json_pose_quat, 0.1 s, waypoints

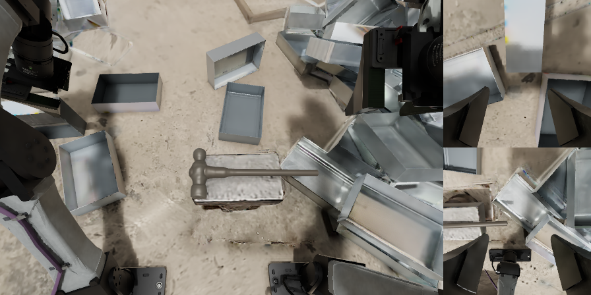R 273 -266 302, 45 -1 -89, -2 -100 0, 87. L 416 395 155, -4 56 -83, 100 7 0, 81. Camera 78 1 559, 44 -3 -90, -2 -100 2
{"right": {"position": [0.273, -0.266, 0.302], "rotation": [0.002, 0.972, -0.011, 0.234], "gripper": 0.087}, "left": {"position": [0.416, 0.395, 0.155], "rotation": [0.215, -0.651, -0.700, -0.201], "gripper": 0.081}}

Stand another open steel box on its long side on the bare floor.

{"left": {"position": [0.443, 0.347, 0.153], "rotation": [0.169, -0.639, -0.715, -0.227], "gripper": 0.074}}
